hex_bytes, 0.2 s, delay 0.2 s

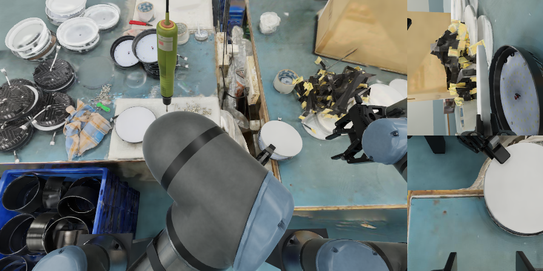R 388 563 220, -31 95 -1, -2 0 100, 60. L 235 646 245, 67 26 70, -18 97 -19, 9. Camera 718, 1 91 41, 100 -1 0

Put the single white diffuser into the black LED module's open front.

80080080080080080051780183F831809806801FFF
